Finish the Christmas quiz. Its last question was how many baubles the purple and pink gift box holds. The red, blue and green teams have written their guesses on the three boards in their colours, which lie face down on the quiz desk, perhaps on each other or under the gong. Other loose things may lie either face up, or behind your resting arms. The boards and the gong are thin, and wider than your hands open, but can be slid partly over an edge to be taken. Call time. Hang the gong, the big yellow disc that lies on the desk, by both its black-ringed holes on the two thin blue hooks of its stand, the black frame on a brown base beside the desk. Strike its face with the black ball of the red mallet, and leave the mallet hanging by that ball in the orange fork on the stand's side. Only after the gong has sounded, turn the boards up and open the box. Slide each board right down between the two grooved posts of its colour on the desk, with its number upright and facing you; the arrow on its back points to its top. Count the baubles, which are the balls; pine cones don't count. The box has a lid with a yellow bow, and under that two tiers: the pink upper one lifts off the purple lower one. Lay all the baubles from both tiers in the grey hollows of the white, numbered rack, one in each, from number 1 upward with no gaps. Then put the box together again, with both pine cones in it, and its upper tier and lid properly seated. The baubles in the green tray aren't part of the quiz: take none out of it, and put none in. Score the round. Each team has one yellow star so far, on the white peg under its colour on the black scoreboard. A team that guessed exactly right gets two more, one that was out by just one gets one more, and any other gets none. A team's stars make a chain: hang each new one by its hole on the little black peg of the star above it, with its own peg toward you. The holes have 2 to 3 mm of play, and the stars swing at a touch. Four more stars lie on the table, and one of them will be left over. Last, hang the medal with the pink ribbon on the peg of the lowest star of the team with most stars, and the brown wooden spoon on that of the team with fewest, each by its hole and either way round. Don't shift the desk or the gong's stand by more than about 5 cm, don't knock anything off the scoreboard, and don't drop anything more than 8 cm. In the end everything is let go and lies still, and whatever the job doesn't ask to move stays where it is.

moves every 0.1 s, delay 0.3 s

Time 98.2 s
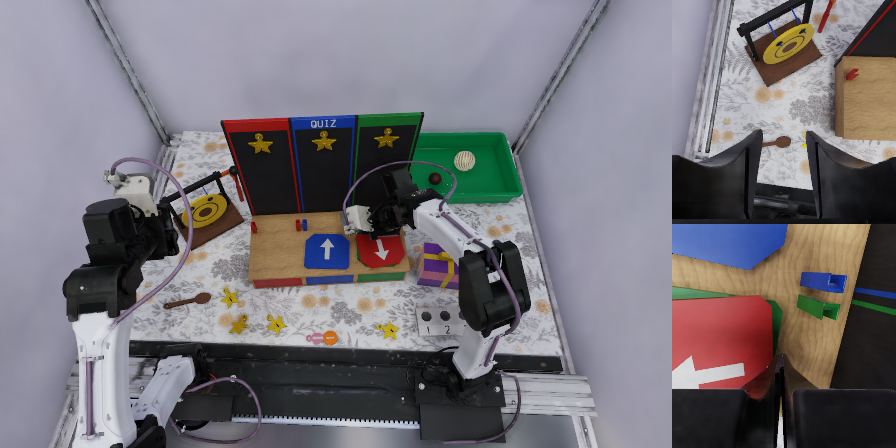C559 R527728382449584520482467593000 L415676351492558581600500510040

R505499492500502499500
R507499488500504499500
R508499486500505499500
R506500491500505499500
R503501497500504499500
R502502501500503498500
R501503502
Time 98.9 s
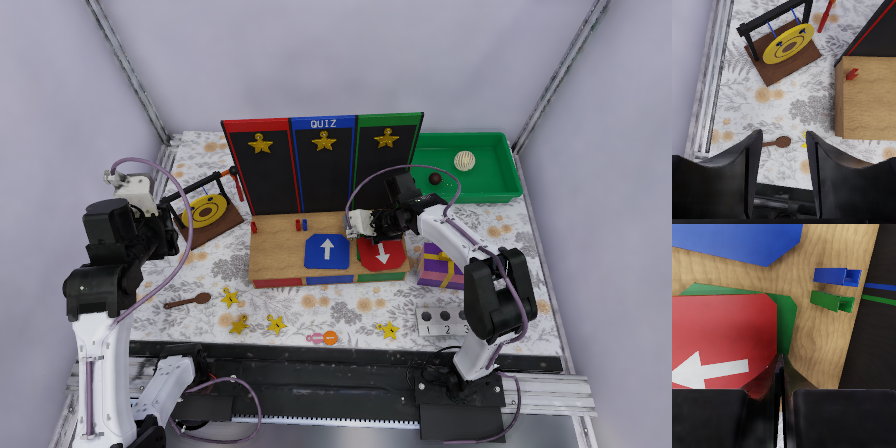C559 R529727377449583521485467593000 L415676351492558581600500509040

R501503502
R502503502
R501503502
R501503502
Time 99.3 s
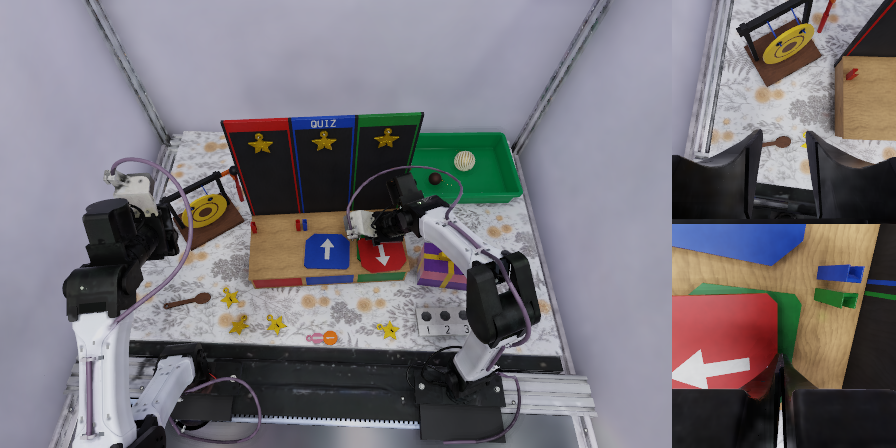C559 R529727377449583522486467593000 L415676351492558581600500509040

R500503502
R500502501
R499502501
R499502500
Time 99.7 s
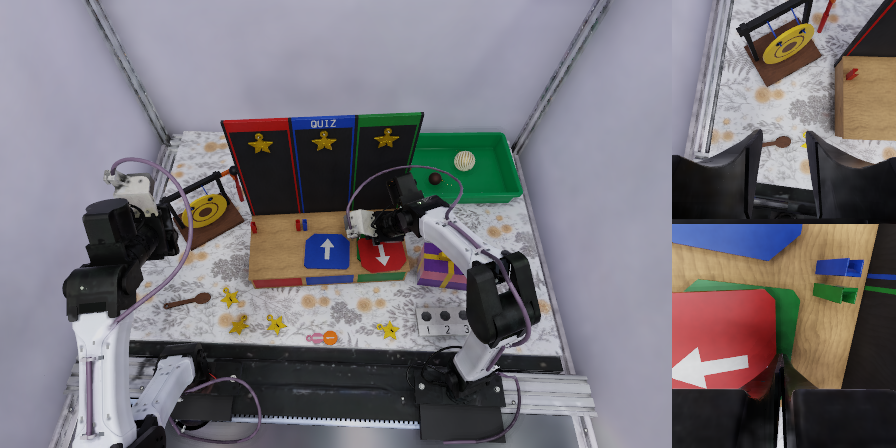C559 R530727378450584523488467594000 L415676351492558581600500509040

R499502500
R499502500
R499502500
R499502500
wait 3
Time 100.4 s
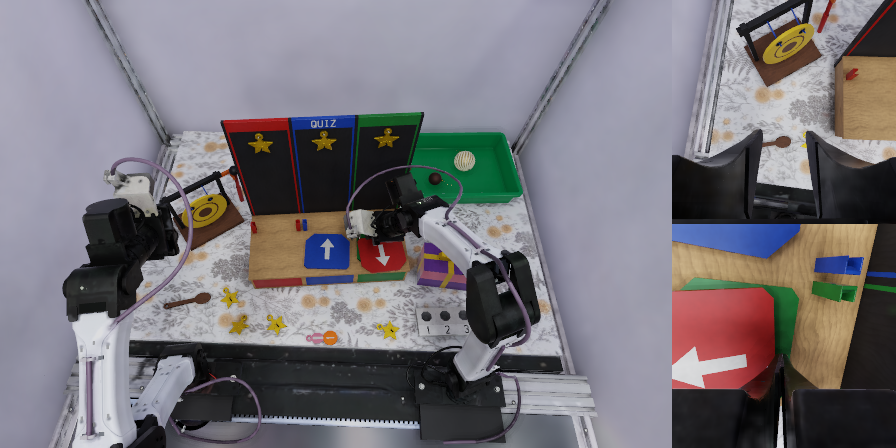C559 R530727378451584523488467594000 L415676351492558581600500509040

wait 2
R500499494500502501500
R502500489500504501500
R503500484500506501500
R505499479500507500500
R505499482499506499500
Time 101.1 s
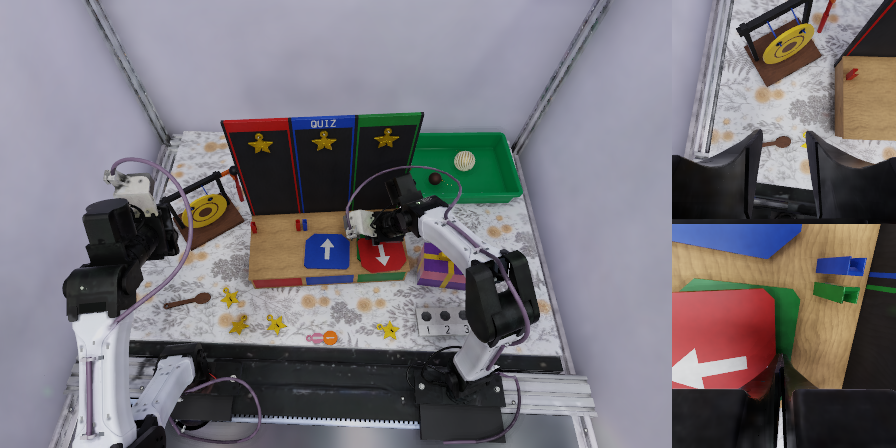C559 R530728378451584523488467594000 L415676351492558581600500509040

R505499488499505499500
R505498494499504499500
R506498495499503499500
R506498495
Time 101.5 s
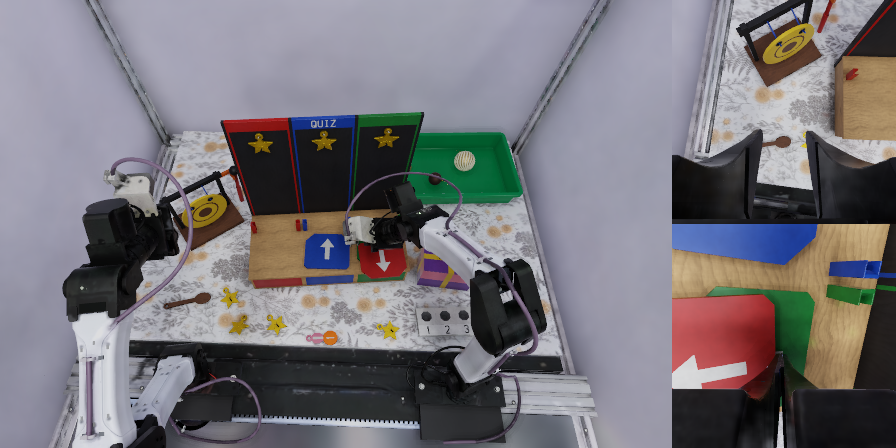C559 R529728374451583526492466594000 L415676351492558581600500509040

R506499495
R505499495
R504499496
R502498497
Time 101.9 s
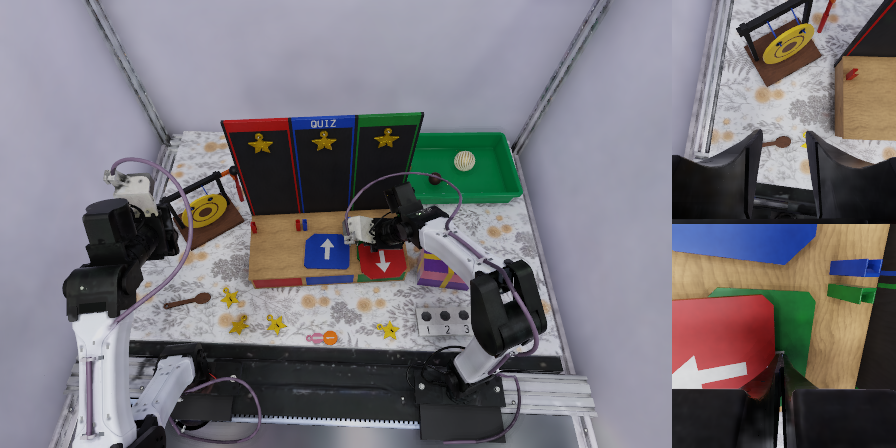C559 R529728374452583526493466594000 L415676351492558581600500509040

R501499498
hold
hold
hold
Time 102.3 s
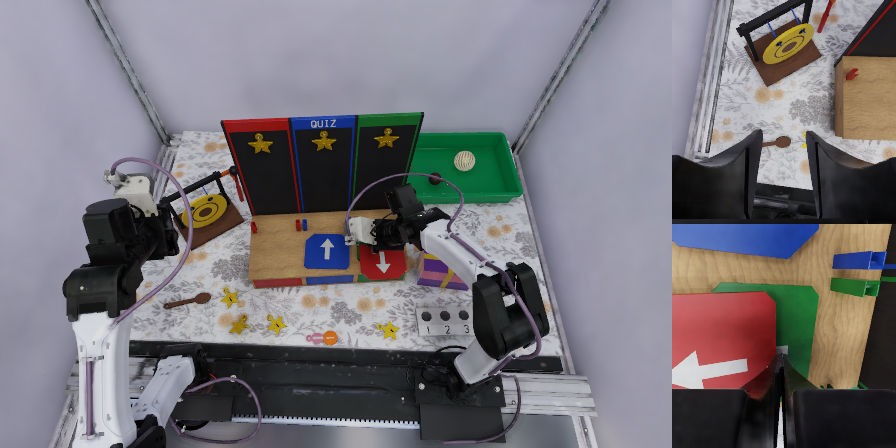C559 R530728373453584527494466594000 L415676351492558581600500509040

hold
hold
hold
hold
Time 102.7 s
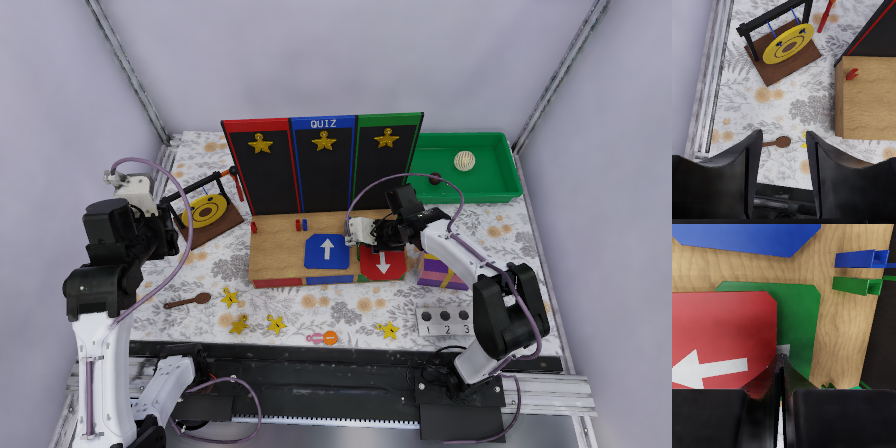C559 R530728372453584527494467594000 L415676351492558581600500509040

R498494509504501503500 L510504499503504504500
R497488518508501504500 L521508499506509508500
R496477522512502506500 L538517499512516514500
R494467525516501507500 L545522498518519519500
R496455525518502509500 L546522501522519522500
R498448523519504510500 L544518505525518523500
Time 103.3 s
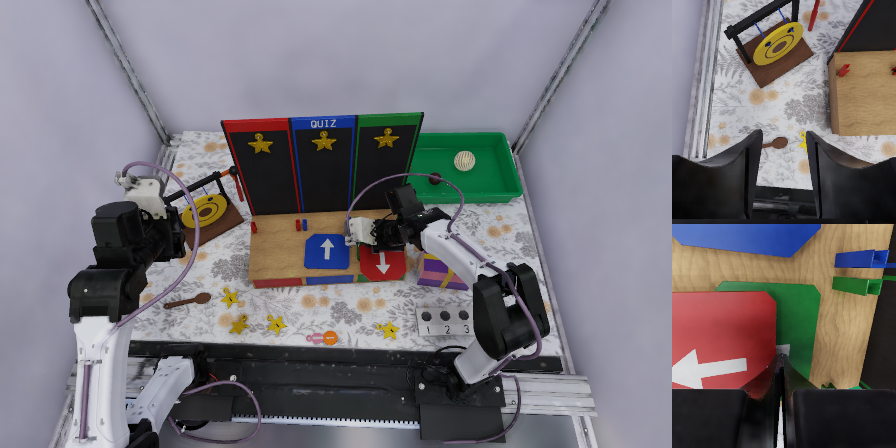C559 R530727373453584527494466594000 L420677350498556583600503500040

R507453515515511511500 L541514510528515522500
R515459507511517512500 L542515510529514522500
R529465497506526515500 L543512509530515521500
R540469490502534517500 L546509508530516519500
